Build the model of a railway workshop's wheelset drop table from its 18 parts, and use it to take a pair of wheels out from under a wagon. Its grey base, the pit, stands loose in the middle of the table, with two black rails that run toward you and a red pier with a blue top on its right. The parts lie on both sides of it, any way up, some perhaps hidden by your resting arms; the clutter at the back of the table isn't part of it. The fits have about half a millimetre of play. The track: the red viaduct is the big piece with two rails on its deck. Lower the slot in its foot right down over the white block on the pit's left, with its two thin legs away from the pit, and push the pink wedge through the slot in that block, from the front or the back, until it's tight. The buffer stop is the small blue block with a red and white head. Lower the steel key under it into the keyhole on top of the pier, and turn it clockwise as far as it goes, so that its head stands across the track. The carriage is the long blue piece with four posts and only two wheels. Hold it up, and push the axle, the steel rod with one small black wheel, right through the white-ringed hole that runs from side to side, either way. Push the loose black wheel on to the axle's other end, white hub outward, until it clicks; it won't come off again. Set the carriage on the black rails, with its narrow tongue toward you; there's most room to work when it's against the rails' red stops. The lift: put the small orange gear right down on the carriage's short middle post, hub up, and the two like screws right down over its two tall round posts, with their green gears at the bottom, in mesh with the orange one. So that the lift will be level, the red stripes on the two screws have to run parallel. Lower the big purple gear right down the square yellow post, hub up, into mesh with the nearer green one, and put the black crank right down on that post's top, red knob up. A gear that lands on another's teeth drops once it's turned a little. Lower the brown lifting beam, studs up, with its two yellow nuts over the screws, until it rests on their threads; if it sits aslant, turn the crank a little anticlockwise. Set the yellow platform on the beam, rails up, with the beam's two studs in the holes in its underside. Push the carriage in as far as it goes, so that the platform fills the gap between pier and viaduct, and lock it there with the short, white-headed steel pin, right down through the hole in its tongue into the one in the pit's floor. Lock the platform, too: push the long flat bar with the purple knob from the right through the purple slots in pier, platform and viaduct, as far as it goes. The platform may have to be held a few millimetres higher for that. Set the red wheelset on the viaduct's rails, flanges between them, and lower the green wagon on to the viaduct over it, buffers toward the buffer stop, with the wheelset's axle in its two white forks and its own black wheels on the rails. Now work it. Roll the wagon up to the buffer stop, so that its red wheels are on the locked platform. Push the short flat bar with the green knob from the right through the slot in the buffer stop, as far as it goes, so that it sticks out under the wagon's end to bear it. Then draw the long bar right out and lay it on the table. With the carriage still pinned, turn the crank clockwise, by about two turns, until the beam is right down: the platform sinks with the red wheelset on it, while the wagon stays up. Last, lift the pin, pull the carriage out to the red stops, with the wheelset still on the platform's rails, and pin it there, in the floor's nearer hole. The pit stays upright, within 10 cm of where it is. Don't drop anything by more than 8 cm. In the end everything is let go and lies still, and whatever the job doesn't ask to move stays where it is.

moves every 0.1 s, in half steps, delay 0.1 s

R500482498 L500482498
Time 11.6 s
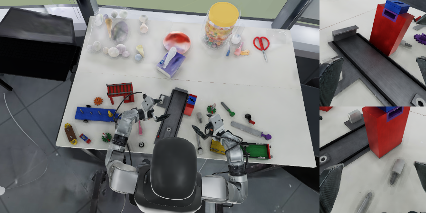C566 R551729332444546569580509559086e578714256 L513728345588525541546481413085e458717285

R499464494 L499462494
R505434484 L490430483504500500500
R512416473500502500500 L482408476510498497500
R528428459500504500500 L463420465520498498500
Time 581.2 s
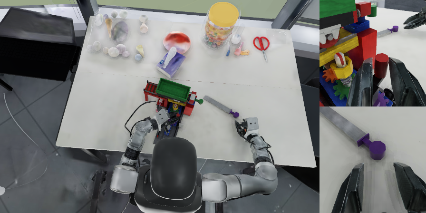C566 R601741335485553584598497519036e592687264 L528724334588516544544501410015e469724274

L500500500500500500487
L500500500498500500487
L498500500500500500487
hold
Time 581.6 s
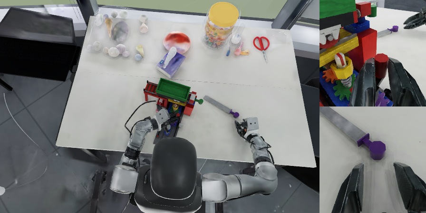C566 R601741335485553584598497519036e592687264 L528724334589516543544501410014e469724274

hold
L497500492
L497500486
L488500479
L482500474
L474500478
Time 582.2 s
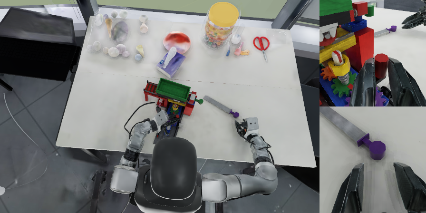C566 R601741335485553584598497519036e592687264 L527724331589516543544501410014e469724272

L466500483
L463500495
L462500501
L465500513
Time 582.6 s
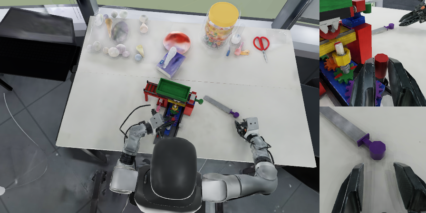C566 R601741335485553584598497519036e592687264 L522723329589516543543502410014e465724269

L468502521
L475502530
L479502538
L492502539
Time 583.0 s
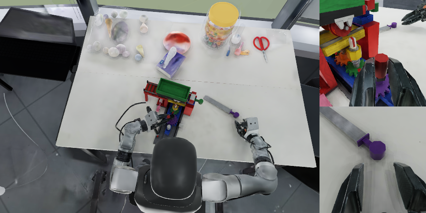C566 R601741335485553584598497519036e592687264 L517723332589516543543502410014e464724272

L503502534
L513502531
L519502528
L528502522
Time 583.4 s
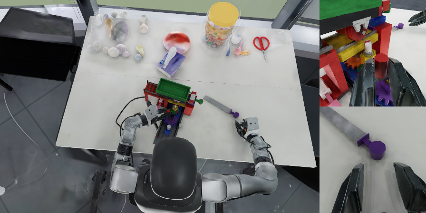C566 R601741335485553584598497519036e592687264 L518723338589516543543501410014e465723277

L534502515
L537502505
L536500497
L533500485
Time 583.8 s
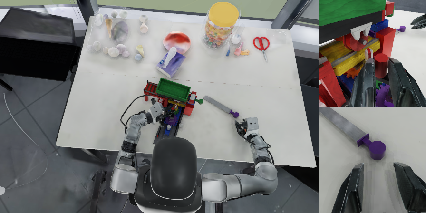C566 R601741335485553584598497519036e592687264 L524723341589516543544500410014e468722279

L530500477
L521500470
L517500464
L505500463
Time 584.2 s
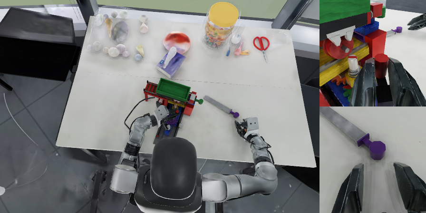C566 R601741335485553584598497519036e592687264 L528724337589516543544500410014e470723277

L497500464
L487500469
L479500472
L472500478
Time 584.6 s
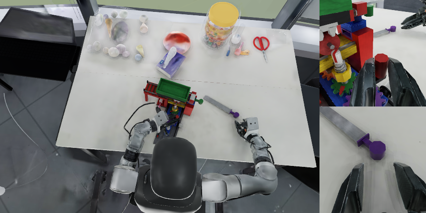C566 R601741335485553584598497519036e592687264 L527723331589516543544501410014e468725272

L464500485
L464500497
L462500505
L465500517
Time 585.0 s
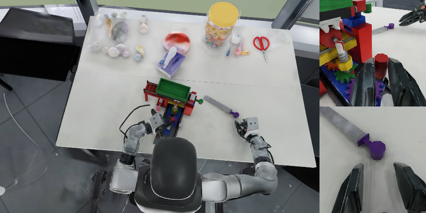C566 R601741335485553584598497519036e592687264 L522723329589516543543502410014e465724269

L468502523
L477502532
L483502538
L497502536
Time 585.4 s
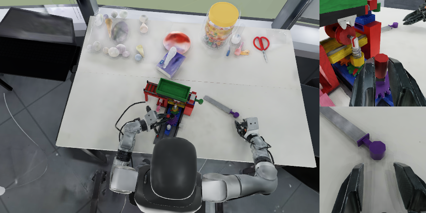C566 R601741335485553584598497519036e592687264 L517723333589516543543502410014e464723272

L505502534
L515502531
L521502528
L530502519
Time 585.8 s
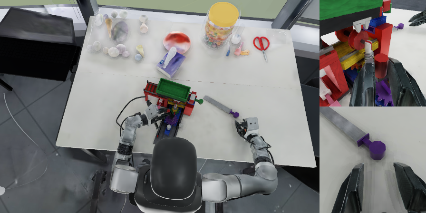C566 R601741335485553584598497519036e592687264 L518723339589516543543501410014e465723277

L533502513
L536502501
L535502493
L524500494
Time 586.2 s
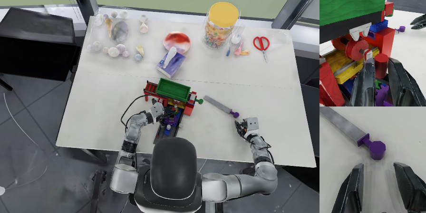C566 R601741335485553584598497519036e592687264 L524723340589516543544500410014e468722280

L517500488
L515500485
L516500482
L511500487
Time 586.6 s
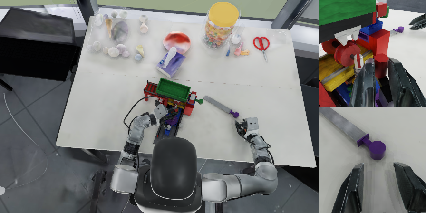C566 R601741335485553584598497519036e592687264 L527724339589516544544501410014e469723279

L507500487
L505500486
L504500482
L502500482
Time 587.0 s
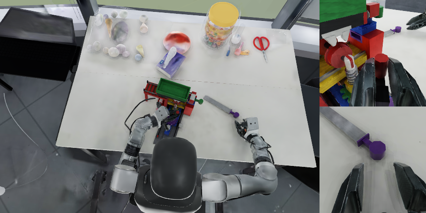C566 R601741335485553584598497519036e592687264 L528724336589516543544501410014e470724277

L501500486
L499500494
hold
hold
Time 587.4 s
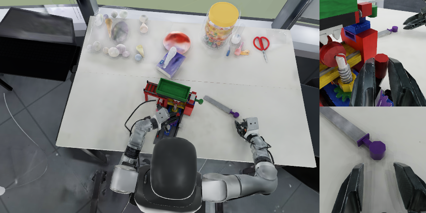C566 R601741335485553584598497519036e592687264 L528724334589516543543500410014e470724275

hold
L500500496
L499500494
L497500488
L497500486
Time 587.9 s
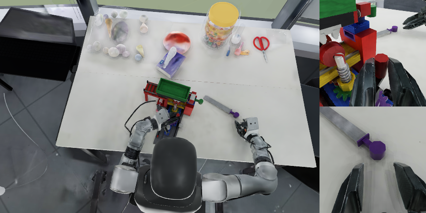C566 R601741335485553584598497519036e592687264 L528724333589516543543501410014e469724274

L497500490
L495500490
L493500487
L495500488
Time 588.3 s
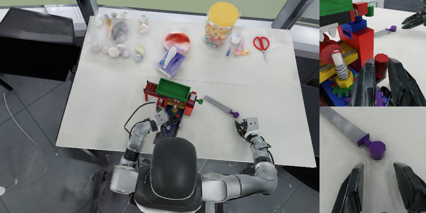C566 R601741335485553584598497519036e592687264 L528723332589516543544501410014e469724272

L493500491
L489500491
L491500491
L489500493
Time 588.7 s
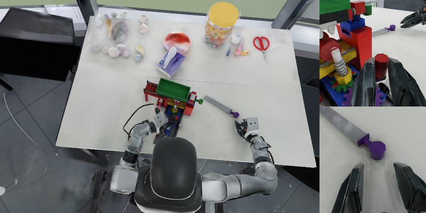C566 R601741335485553584598497519036e592687264 L526723330589516544544502410014e468725271

L485502493
L488500495
L492500499
L496500498
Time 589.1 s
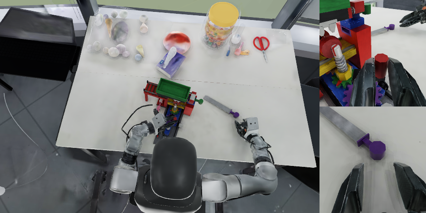C566 R601741335485553584598497519036e592687264 L525723329589516543544502410014e467725270

L496502500
L496502500
L496500500
L496502500
hold
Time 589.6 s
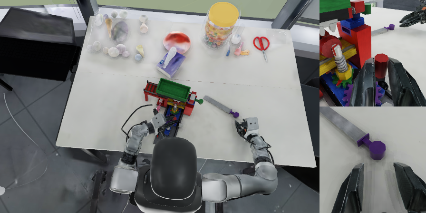C566 R601741335485553584598497519036e592687264 L525723329589516543544501410014e467725270

hold
L498502500498500500514
L498502500498500500513
L494500497498500500510
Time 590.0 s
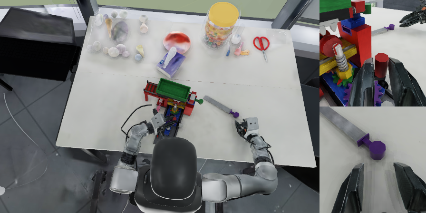C566 R601741335485553584598497519036e592687264 L524724329589516543544501410019e467725269

L493496493
L485494489
L483490488
L483490488
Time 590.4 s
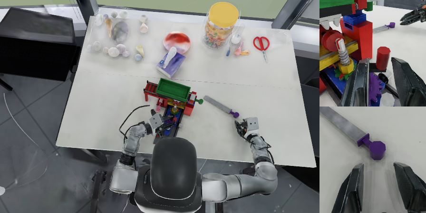C566 R601741335485553584598497519036e592687264 L522724328588517544544500410025e465724268

L487490489
L487492491
L487492491
L487492491
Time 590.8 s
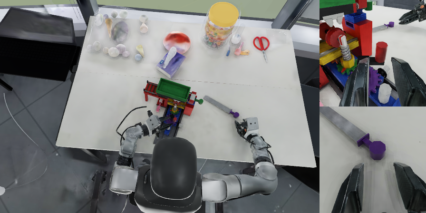C566 R601741335485553584598497519036e592687264 L519723327588517544544500410025e464724266

L491492493
L498494496
L500494498
L502496498
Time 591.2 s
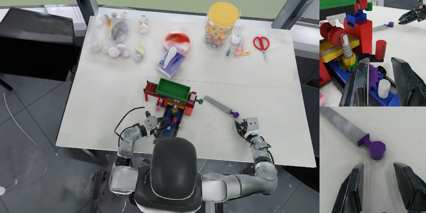C566 R601741335485553584598497519036e592687264 L517723326588517544544500410025e462724266

L502496498
L502498498
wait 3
L496492496499504506508
L491486495497508512508
L481484492496514520500
L477488490492516523500
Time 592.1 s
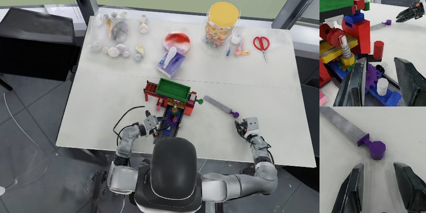C566 R601741335485553584598497519036e592687264 L516721325589521540541502409032e460723268

L473506488490518527500
L473520490490518527500
L473534492490516523500
L480542496492512519500
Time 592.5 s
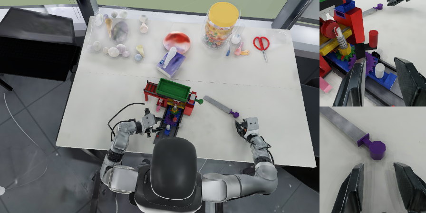C566 R601741335485553584598497519036e592687264 L511722322588537528529503404032e454719273

L484540497493510515500
L484532501497508514500
L486522505499502510500
L497516508501500508500
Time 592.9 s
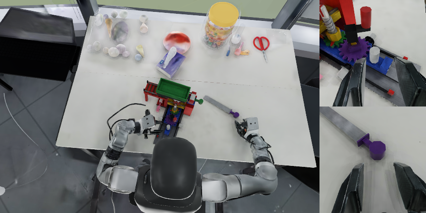C566 R601741335485553584598497519036e592687264 L509728320587545519522500402032e451718274

L503514512
L505516512
L505514512
L505514512503498506500
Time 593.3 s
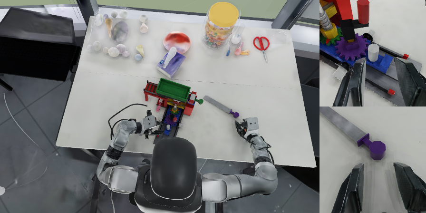C566 R601741335485553584598497519036e592687264 L510731320587546518520500402032e452718275

L503514512503498506500
L501510512
L497506512
L497502512
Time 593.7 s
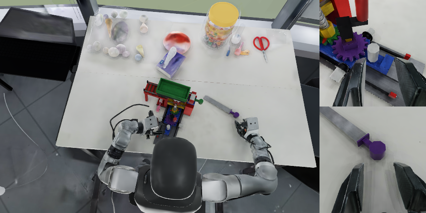C566 R601741335485553584598497519036e592687264 L511732320586548517520500402032e452718275

L495500511
L495500511
L495500511
L495500511
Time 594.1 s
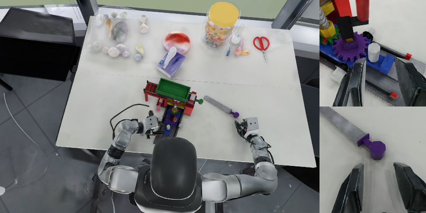C566 R601741335485553584598497519036e592687264 L511733321586548518520501402032e453718275

L497500506
L498500504
hold
hold
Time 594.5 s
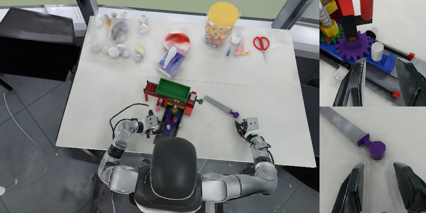C566 R601741335485553584598497519036e592687264 L511733322585549519521501402032e453718276

hold
L510506503
L521512506
L518512504
L518514500
L516512499
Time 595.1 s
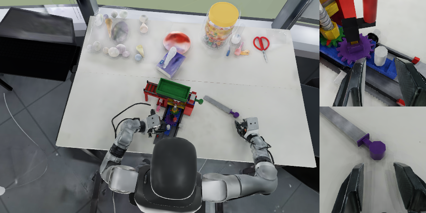C566 R601741335485553584598497519036e592687264 L513734323585548520522502402032e454719277

L518512498
L516512501
L514508499
L514508499
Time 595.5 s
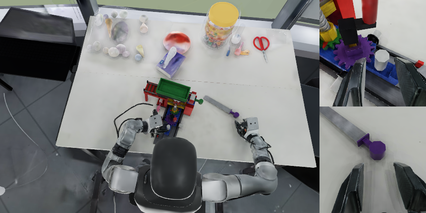C566 R601741335485553584598497519036e592687264 L515736323585548520522502402032e456719277

L516508499
L512508499
L508506497
L504504498
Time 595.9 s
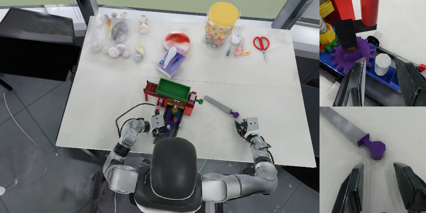C566 R601741335485553584598497519036e592687264 L517737324585549520522502402032e457720278

L504502496
L504500496
L504500496
L504500498
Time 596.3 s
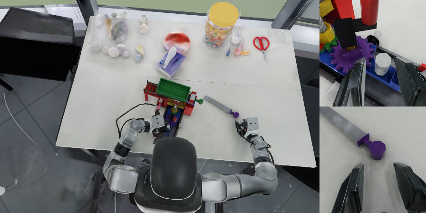C566 R601741335485553584598497519036e592687264 L517737324585549519521502402032e457720278

hold
hold
hold
hold
L500498500500500498473
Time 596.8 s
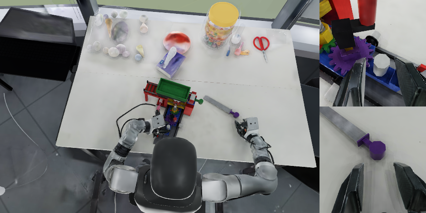C566 R601741335485553584598497519036e592687264 L518737323585549519521501402032e457720278

L500500500500502498473
L500500500500502498486
L500500500500500500491
L498500500500498500491
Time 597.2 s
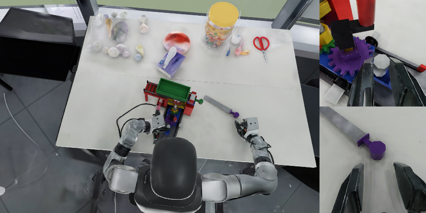C566 R601741335485553584598497519036e592687264 L518737323586548519520502402016e457720278

L498500500500500500491
hold
hold
hold
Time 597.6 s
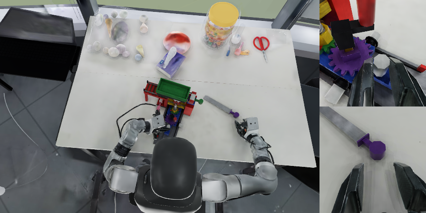C566 R601741335485553584598497519036e592687264 L518737323586548519520502402016e457720278

L500496500
L500492500
L500488500
L500484500
L502484500
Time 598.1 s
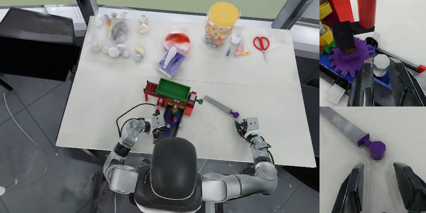C566 R601741335485553584598497519036e592687264 L518736323585548519521502402016e457720278

L502484500
L502488500
L502492500
L500494498
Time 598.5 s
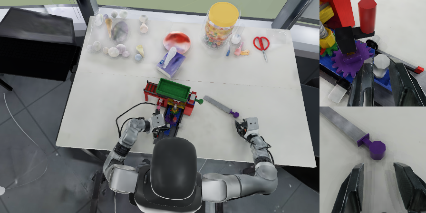C566 R601741335485553584598497519036e592687264 L517735323585549519521502402016e457719279

L500494496
L497496490
L497498484
L497498486
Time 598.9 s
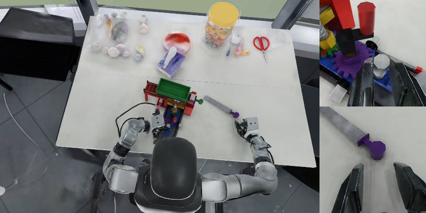C566 R601741335485553584598497519036e592687264 L517734323585548519521502402016e457719278

L497498486
L497500484
L497500484
L496500482
